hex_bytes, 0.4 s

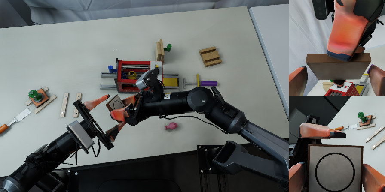R -53 559 160, -91 41 2, 32 68 66, 63. L -71 569 155, 80 -4 60, 55 44 -70, 77. Camera 869, 2 94 33, 100 -2 0

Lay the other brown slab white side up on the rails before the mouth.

8008008008008008007878037FB7058027F98143A3
